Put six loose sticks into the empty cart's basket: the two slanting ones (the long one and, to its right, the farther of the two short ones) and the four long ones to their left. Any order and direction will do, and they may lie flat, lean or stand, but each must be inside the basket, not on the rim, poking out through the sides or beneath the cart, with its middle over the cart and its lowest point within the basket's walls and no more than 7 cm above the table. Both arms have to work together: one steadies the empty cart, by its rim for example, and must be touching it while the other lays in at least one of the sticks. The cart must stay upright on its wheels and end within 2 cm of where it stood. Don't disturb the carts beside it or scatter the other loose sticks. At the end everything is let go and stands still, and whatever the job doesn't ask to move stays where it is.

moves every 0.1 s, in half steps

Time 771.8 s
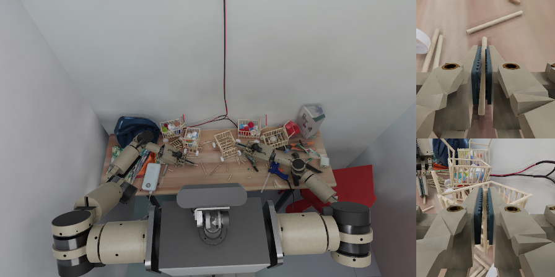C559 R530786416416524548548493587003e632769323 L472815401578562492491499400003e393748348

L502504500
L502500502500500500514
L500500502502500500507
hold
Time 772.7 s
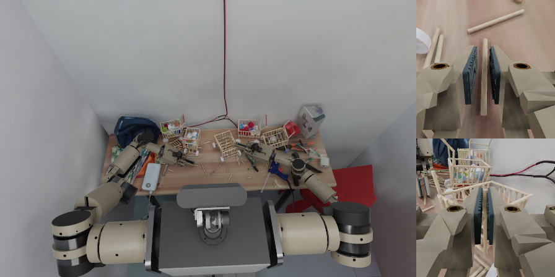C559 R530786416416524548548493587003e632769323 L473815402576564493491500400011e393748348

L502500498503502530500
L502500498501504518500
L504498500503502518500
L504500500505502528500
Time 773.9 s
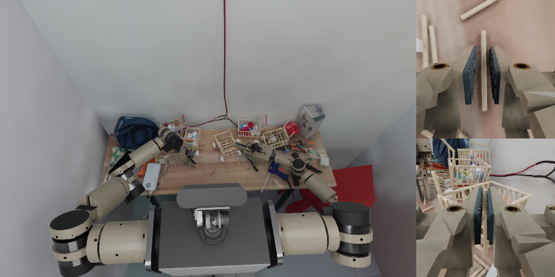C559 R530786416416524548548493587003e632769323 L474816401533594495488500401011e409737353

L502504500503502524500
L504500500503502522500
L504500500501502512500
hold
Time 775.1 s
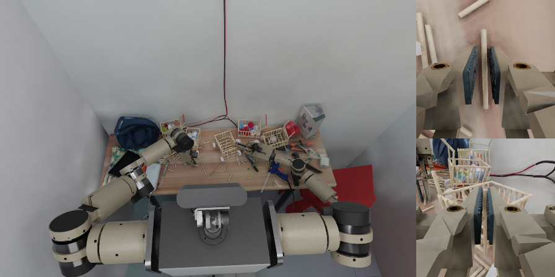C559 R530786416416524548548493587003e632769323 L474817402521598497486499401011e419731353

hold
hold
L500500500500500500495
L500500500500500500495
L500500500500500500495
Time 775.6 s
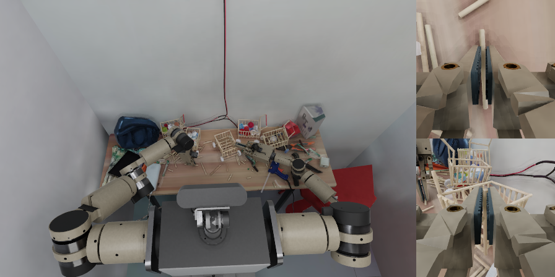C559 R530786416416524548548493587003e632769323 L474817402521598497486499401003e419732353

hold
hold
hold
L500498500499500484507
L500494500495500468500
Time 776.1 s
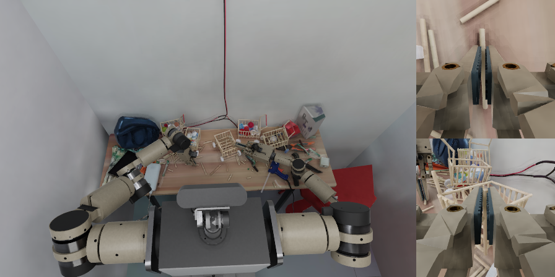C559 R530786416416524548548493587003e632769323 L474816401530595496486500401003e414735353

L494498500496498464500
L492498502496498464500
L492500500494500466500
L494500502494500466500
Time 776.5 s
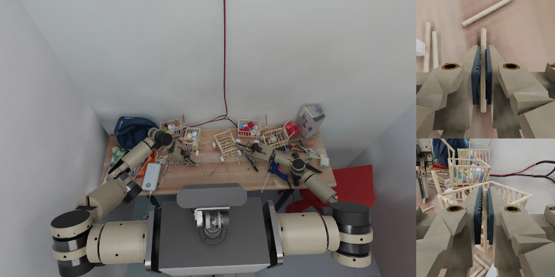C559 R530786416416524548548493587003e632769323 L474815401552585492486500401003e402743351

L494500502496498464500
L494498502496498464500
L496492500497500482500
L498484502
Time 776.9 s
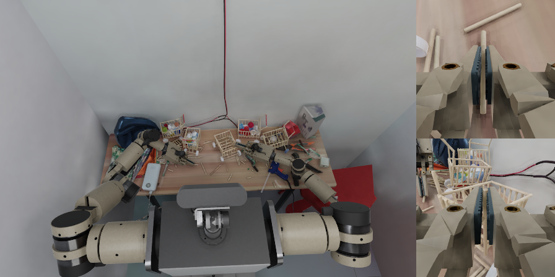C559 R530786416416524548548493587003e632769323 L473814401569572490486500401003e396746350

L500472496
L501460488
L498478492
L498496498
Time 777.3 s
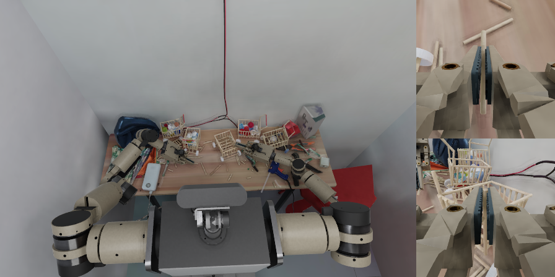C559 R530786416416524548548493587003e632769323 L473809400569572490486500401003e394748349

hold
hold
hold
L514492499498494498500
L528484497496492498500
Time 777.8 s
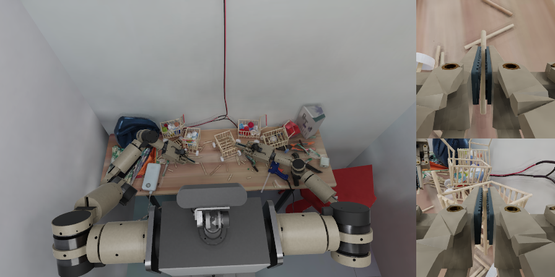C559 R530786416416524548548493587003e632769323 L475807400570571491489499401003e394749348

L532480497494490500500
L534476500494488498500
L534476500496490498500
L532476499496488500500
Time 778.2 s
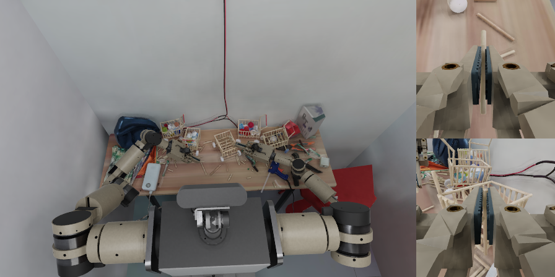C559 R530786416416524548548493587003e632769323 L482802400571570495497495400003e396750347

L532474501494488498500
L530474503494488498500
L530474507494486498500
L530474507494486498500
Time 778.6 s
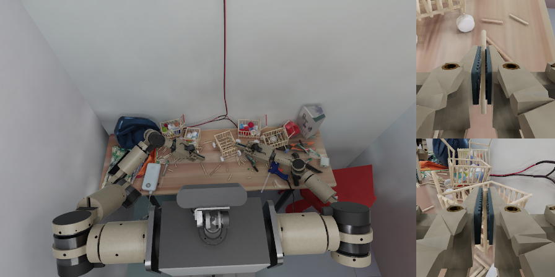C559 R530786416416524548548493587003e632769323 L488797401572569499508490401003e399750347

L530472509492486498500
L528472509492484498500
L527472513494484498500
L527474513492484498500
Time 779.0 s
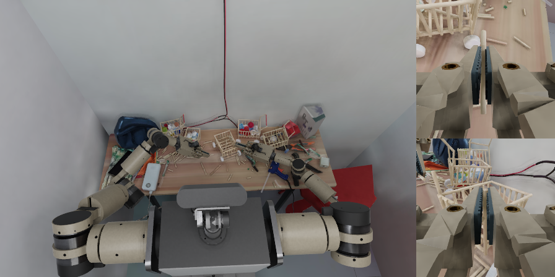C559 R530786416416524548548493587003e632769323 L494791404573568504519484403003e403749347

L527472515492482498500
L525472515492482498500
L525474517490482498500e508482510
L525474519490480498500e507480512
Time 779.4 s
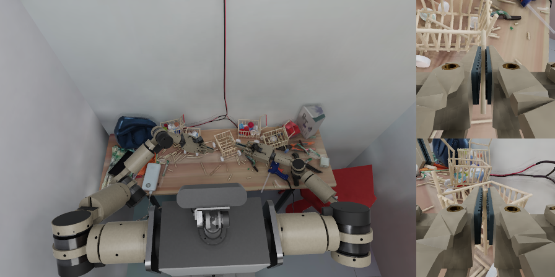C559 R530786416416524548548493587003e632769323 L500785407574567509533477408003e406747348

L523476521490478500500
L525478523490478498500
L523482521490480496500
L519486519490482498500
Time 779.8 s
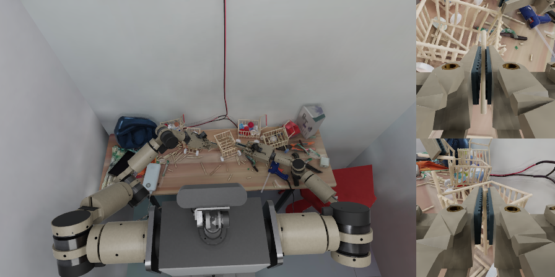C559 R530786416416524548548493587003e632769323 L505781412573567516547469417003e410745349

L515490515492484498500e500484510
L515492517492482498500e496488510
L513496521490478498500
L513494517492482498500
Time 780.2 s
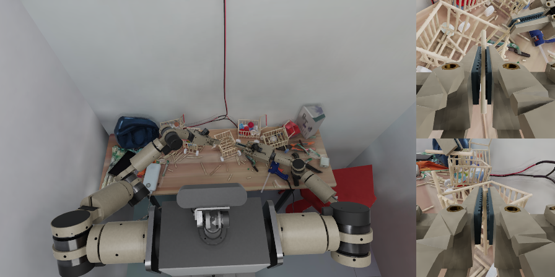C559 R530786416416524548548493587003e632769323 L508780416571567522558463427003e411742350

L515500515492480498500
L517502519488474495500e508490504
L512502511492484498500e498486510
L507506514494484500500
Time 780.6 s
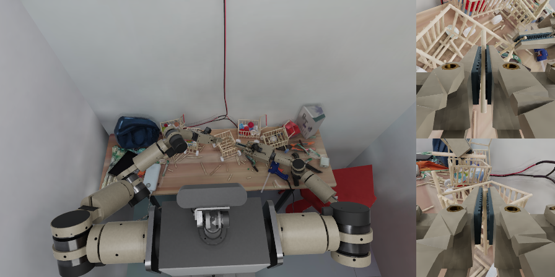C559 R530786416416524548548493587003e632769323 L510780419569567528567457439003e413741350

L513510519488474495500
L515514515486470495500
L515518515488472495500
L510512506494484498500e506496502
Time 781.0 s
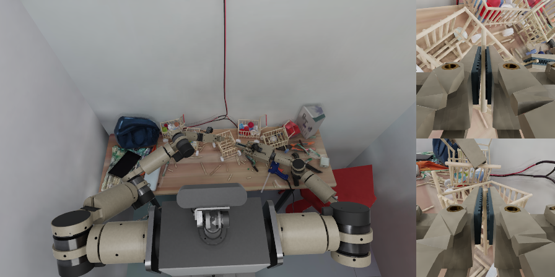C559 R530786416416524548548493587003e632769323 L513783423564568536576450458003e419742348

L508512504492484498500e504496502
L508518510490476498500
L510514504494484498500
L508514504494486498500
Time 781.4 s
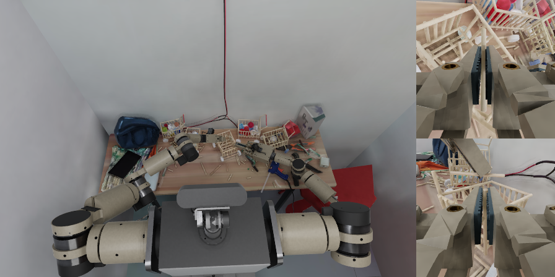C559 R530786416416524548548493587003e632769323 L514786424561569540580448470003e421742348

L506516506492480498500
L508516504492482498500
L506510502496490498500e502494502
L504508502496490498500e500496502
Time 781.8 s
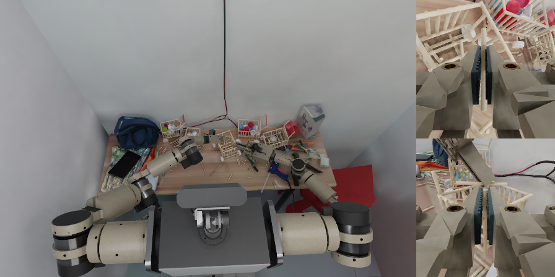C559 R530786416416524548548493587003e632769323 L516789425556570544582445483003e424742346

L500512504496488500500
L504512502496488500500
L506512500496488498500
L504510500496490498500
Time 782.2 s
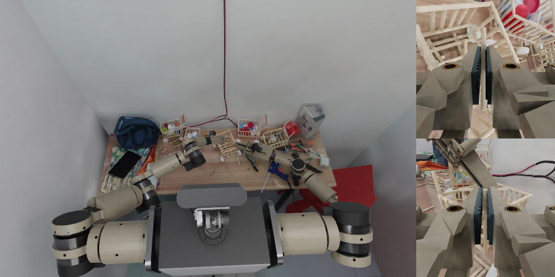C559 R530786416416524548548493587003e632769323 L516792426553571547582444492003e427742345

L502508500496490500500
L504508502496490500500
L504508500496492498500
L502506502498494498500
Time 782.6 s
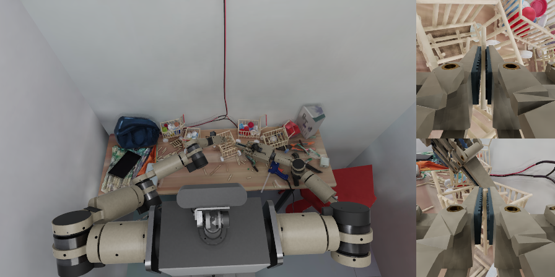C559 R530786416416524548548493587003e632769323 L517794426550572549582443500003e429741345

L502506502498494500500
L500504500498494500500
L500504500498494500500
L502506500
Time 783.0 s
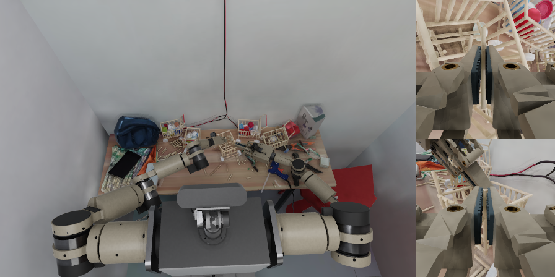C559 R530786416416524548548493587003e632769323 L517795426548572549582443504003e429739345

L502502502498498500500
L502502502
L500502502
L500504500
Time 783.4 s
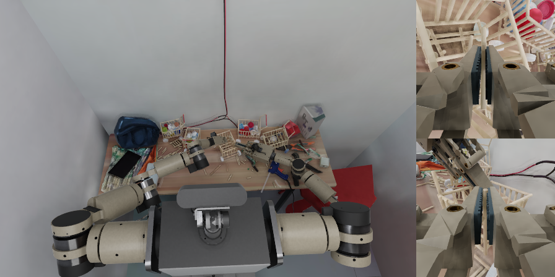C559 R530786416416524548548493587003e632769323 L517796427548573549582443505003e429738346

L502504500
L502504500
L502504500
L502504500
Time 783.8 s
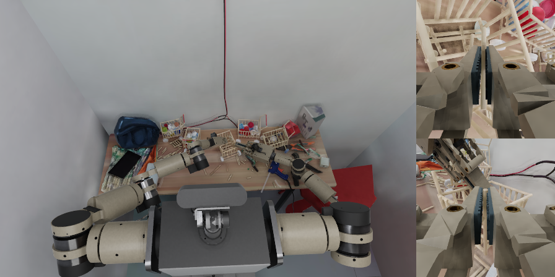C559 R530786416416524548548493587003e632769323 L517797427548573549582443505003e430737346

L500504502500498500500
hold
hold
hold
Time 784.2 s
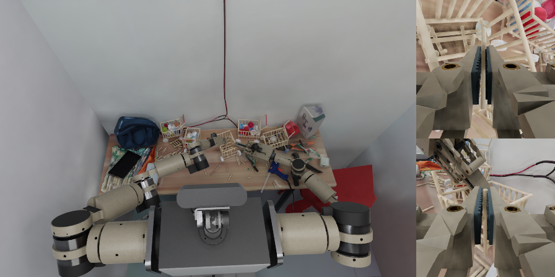C559 R530786416416524548548493587003e632769323 L517797427547573550582443506003e430737346

hold
hold
L500500500500500500514
L500500500500500500507
hold
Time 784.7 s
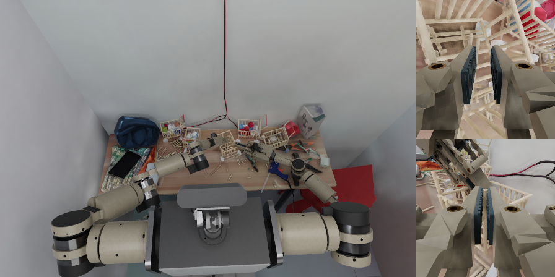C559 R530786416416524548548493587003e632769323 L517797427547573550582443506013e430737346

hold
hold
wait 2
L501482488504506500500
L499462478508514502500
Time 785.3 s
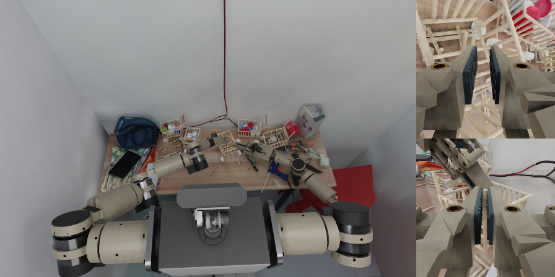C559 R530786416416524548548493587003e632769323 L518795426548572550582443504011e428738347

L498454464512522505507
L500446452514528507507e472542489
L501446442514530507505e481544483
L505446434514530505500
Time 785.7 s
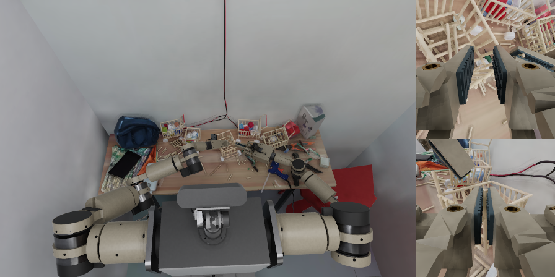C559 R530786416416524548548493587003e632769323 L518782414556569546583448479017e421746346

L503446432516532507500
L501448432516532507500
L501448428516530507500e497524484
L503448424516530507500e509526478
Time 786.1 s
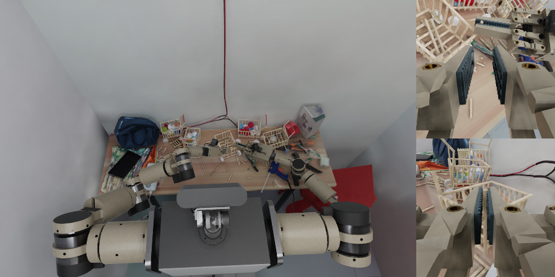C559 R530786416416524548548493587003e632769323 L518771398562568540577457454017e417748345

L506470456508518500500
L500494492
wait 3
L498502500e502498500
L496508502500502504500e500500500
